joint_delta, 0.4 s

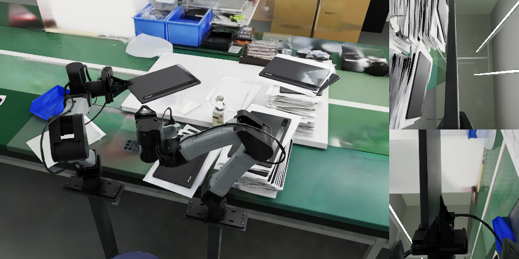R joints 99 61 31 28 74 91, 119 47 274, 90 43 -1, 0 -1 -100, 67. L joints 25 51 33 18 85 -89, 248 161 298, 50 -87 0, 0 0 100, 5. Camera -739 -362 1007, 74 21 -64, 27 -96 0

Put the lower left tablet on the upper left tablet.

R500500500500500500501 L495534488531502501495
